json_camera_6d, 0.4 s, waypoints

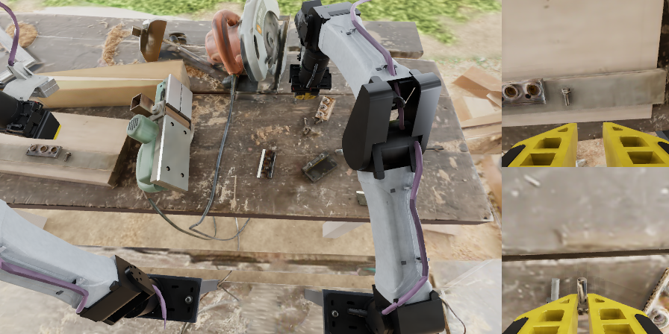R 149 -202 670, 3 26 96, 100 5 -5, 6. L -435 -73 513, 7 30 95, 98 14 -12, 17. Camera 556, -4 -42 -91
{"right": {"position": [0.149, -0.202, 0.670], "rotation": [0.061, -0.963, 0.261, 0.998, 0.050, -0.046], "gripper": 0.006}, "left": {"position": [-0.435, -0.073, 0.513], "rotation": [0.167, -0.942, 0.290, 0.984, 0.139, -0.115], "gripper": 0.017}}

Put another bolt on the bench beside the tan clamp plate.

{"right": {"position": [0.150, -0.192, 0.679], "rotation": [0.094, -0.959, 0.267, 0.994, 0.076, -0.076], "gripper": 0.000}, "left": {"position": [-0.333, -0.108, 0.460], "rotation": [0.200, -0.944, 0.263, 0.977, 0.172, -0.127], "gripper": 0.018}}
